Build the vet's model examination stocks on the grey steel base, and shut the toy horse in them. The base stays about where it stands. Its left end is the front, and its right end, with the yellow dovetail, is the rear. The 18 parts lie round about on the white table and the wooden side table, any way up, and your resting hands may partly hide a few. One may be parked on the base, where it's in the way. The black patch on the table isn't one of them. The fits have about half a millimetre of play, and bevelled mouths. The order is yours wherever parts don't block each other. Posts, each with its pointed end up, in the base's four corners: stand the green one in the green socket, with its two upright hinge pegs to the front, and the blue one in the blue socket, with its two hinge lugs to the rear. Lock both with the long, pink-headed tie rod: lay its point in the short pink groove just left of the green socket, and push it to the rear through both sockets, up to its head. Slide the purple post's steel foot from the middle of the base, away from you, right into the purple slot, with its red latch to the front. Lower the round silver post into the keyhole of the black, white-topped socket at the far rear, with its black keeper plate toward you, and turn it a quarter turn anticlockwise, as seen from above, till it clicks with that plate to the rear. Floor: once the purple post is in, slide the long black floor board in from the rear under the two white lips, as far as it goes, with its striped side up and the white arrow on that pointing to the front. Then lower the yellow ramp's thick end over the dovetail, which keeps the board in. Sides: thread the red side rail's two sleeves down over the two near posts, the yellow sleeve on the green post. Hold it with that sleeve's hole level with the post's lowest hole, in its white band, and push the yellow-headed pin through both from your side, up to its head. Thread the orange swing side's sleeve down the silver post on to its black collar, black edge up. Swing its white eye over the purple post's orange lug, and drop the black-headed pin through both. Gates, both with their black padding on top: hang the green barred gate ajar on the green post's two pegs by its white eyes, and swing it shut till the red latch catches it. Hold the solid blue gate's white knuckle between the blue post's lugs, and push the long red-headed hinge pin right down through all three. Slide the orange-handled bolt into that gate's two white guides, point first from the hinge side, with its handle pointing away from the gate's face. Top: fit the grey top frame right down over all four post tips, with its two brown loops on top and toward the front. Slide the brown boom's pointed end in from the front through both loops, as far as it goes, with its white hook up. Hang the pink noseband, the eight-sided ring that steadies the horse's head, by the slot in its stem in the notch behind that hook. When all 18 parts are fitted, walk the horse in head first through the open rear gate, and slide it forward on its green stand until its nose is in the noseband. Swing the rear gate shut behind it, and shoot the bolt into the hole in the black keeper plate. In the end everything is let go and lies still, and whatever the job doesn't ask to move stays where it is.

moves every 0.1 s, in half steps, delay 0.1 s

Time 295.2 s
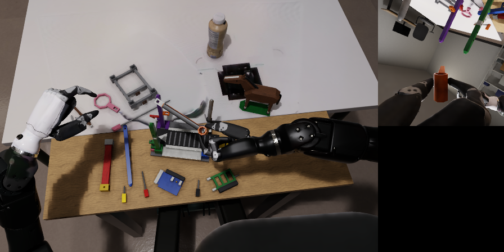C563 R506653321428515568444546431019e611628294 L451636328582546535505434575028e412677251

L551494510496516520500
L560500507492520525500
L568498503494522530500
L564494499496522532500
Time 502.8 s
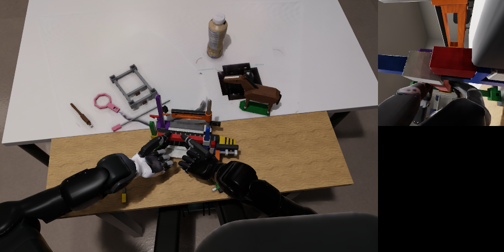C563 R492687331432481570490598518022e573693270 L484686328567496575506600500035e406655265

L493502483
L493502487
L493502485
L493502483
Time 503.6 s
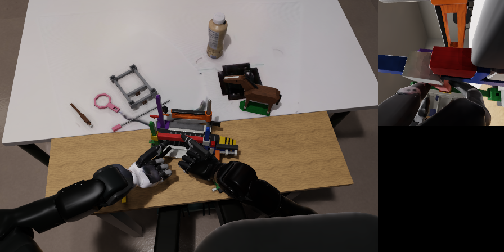C563 R492687331432481570490598517022e573693270 L483686322566496575506600500035e404656261

L496502496
L496502500
L496502500
L496502500
hold
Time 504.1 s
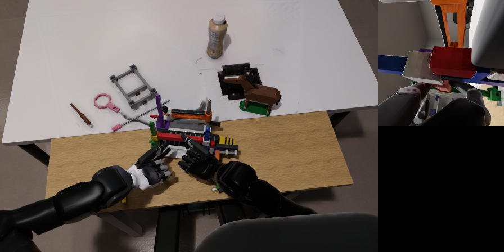C563 R492687331432481570490598517022e573693270 L483686322566496575506600500035e403656260

hold
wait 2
L475510486516496501500
L450518472530490500500
L458528467514492499500
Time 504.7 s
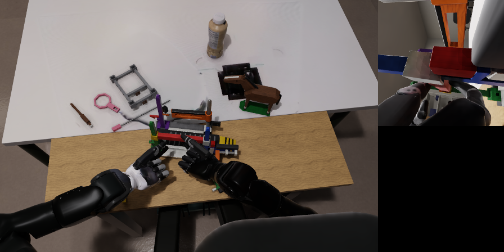C563 R492687331432481570490598517022e573693270 L477687320563487576504599514035e401659254

L461526459512494503500e484544425
L457504459528494504500e483548406
L456506442530492502491
L459506437528494506491
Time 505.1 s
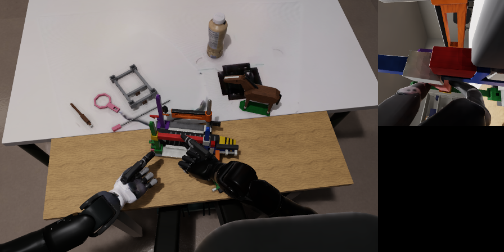C563 R492687331432481570490598517022e573693270 L469687312561473574499594535034e397664239

L465492439529498508500
L470486442529500510500e491520405
L476482442529500512500e498524404
L480480442527500510500
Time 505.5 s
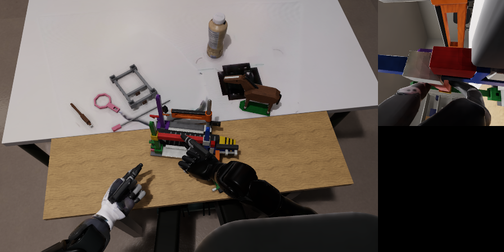C563 R492687331432481570490598517022e573693270 L464681302564461566491581557033e394666223

L490478443527504512500
L492472449529504514500e503506430
L496472454529504516500e509512431
L500474454527504516500
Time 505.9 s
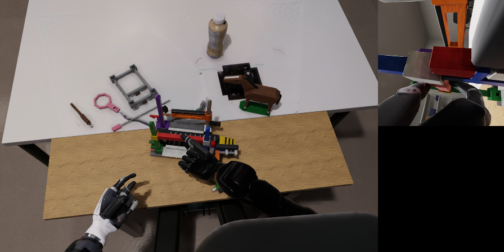C563 R492687331432481570490598517022e573693270 L463674293571455554484564575032e394667211

L505476456527504516500
L507472460529506516500e514512447
L507474464529506516500e518516445
L507478466527502518500
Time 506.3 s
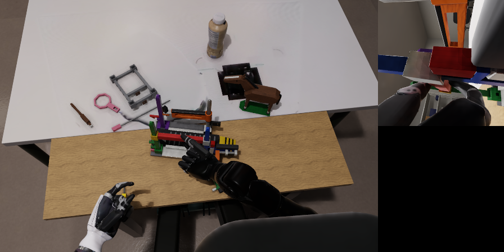C563 R492687331432481570490598517022e573693270 L464669286579454541481546587032e396668203

L508482469527502518500
L510480471529504518500e519516463
L510480477529502518500e525522464
L510486481527500520500
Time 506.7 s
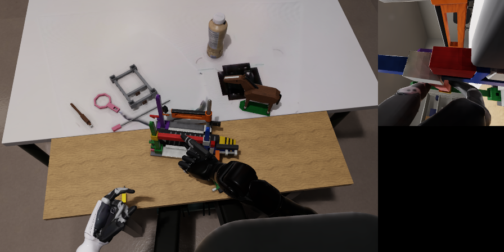C563 R492687331432481570490598517022e573693270 L466664280586458530478523595032e399670197

L511488483529500520500
L511488485529500520500e526524478
L509490487529500520500e530528476
L509494487529498520500
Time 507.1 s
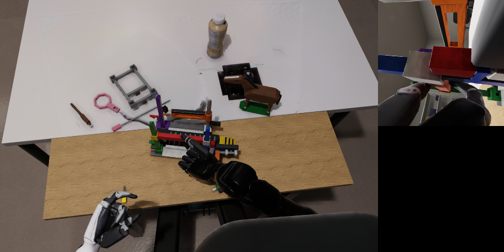C563 R492687331432481570490598517022e573693270 L469661276593469520477495597032e403674193

L511498487527498520500
L513496485527500520500
L513500485528500522500e527524484
L511502485528500522500e532526480
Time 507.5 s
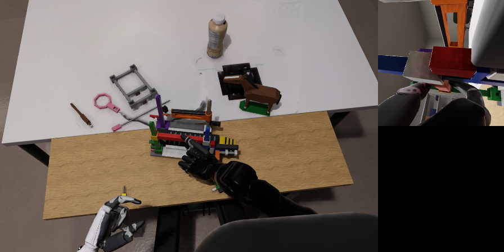C563 R492687331432481570490598517022e573693270 L472660272597482514481471594032e406677190

L509504487525496520500
L509506489521496518500
L507506490515498513500
L507508492513500513500
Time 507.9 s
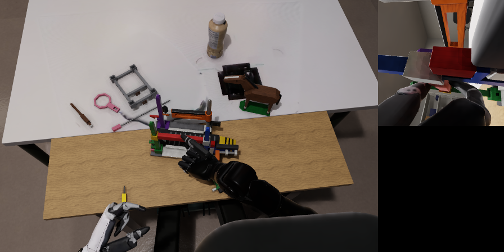C563 R492687331432481570490598517022e573693270 L474661270599491514483457589032e410679188

L507510492515500515500
L506510494515498515500e519514493
L504506496511498511500e517514493
hold
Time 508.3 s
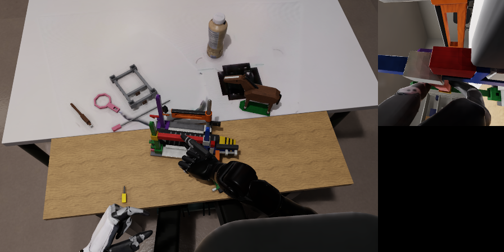C563 R492687331432481570490598517022e573693270 L475662268599499514488447584032e411680187

hold
hold
hold
hold
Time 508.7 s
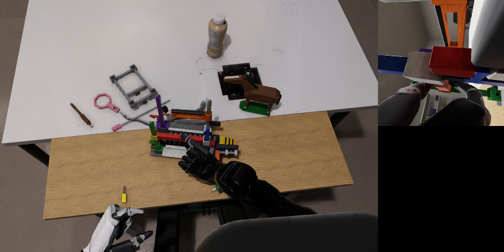C563 R492687331432481570490598517022e573693270 L475662268599500514488447584032e412681187

L504508494511500511500
L511516489522500522500
L511520489524498524500
L511522487522500528500
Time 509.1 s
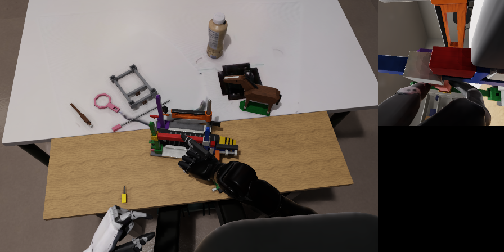C563 R492687331432481570490598517022e573693270 L477665266598512517496434575032e409679189

L509524489522500528500
L507522492524498526500e479482514
L506524494524498528500
L504524496524496528500
